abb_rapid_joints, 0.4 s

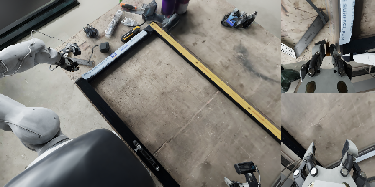R joints 14 -8 -8 -93 -3 -44 65, 420 -408 140, 21 32 -92, 83 -56 0, 90. L joints 17 23 11 -97 5 -30 -33, 222 584 54, 32 -16 -93, -18 -98 10, 13. Camera 207 -10 945, 21 22 -95, 73 -68 0
T_ROB_R: MoveAbsJ [14.2,-7.9,-8.2,-92.8,-3.4,-43.7,65.2], vmax, fine, tool0;
T_ROB_R: g_MoveTo 90.3;
T_ROB_L: MoveAbsJ [16.7,23.4,11.1,-96.8,5.4,-30.2,-32.9], vmax, fine, tool0;
T_ROB_L: g_MoveTo 12.6;

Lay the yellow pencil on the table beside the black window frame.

T_ROB_R: g_MoveTo 90.4;
T_ROB_L: MoveAbsJ [17.1,20.5,15.3,-94.5,7.2,-28.9,-27.9], vmax, fine, tool0;
T_ROB_L: g_MoveTo 0.0;
